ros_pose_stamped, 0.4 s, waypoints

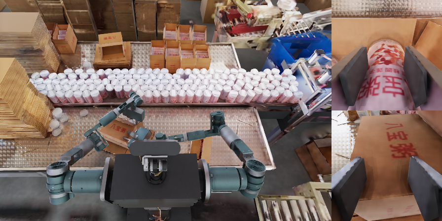R 364 202 165, 45 79 -41, 87 -50 0, 40. L 502 176 92, -15 7 -99, -41 -91 0, 35. Camera -179 -14 1314, 54 -3 -84, -2 -100 2
right_pose: {position: {x: 0.3638, y: 0.2023, z: 0.1651}, orientation: {x: -0.726, y: -0.421, z: -0.471, w: 0.272}}
right_gripper: {position: 0.0403}
left_pose: {position: {x: 0.5017, y: 0.1756, z: 0.0921}, orientation: {x: -0.975, y: 0.207, z: 0.083, w: 0.018}}
left_gripper: {position: 0.0349}

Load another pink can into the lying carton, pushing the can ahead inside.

right_pose: {position: {x: 0.3636, y: 0.2009, z: 0.1623}, orientation: {x: -0.734, y: -0.419, z: -0.463, w: 0.267}}
right_gripper: {position: 0.0400}
left_pose: {position: {x: 0.4811, y: 0.1804, z: 0.0915}, orientation: {x: -0.975, y: 0.206, z: 0.086, w: 0.021}}
left_gripper: {position: 0.0335}
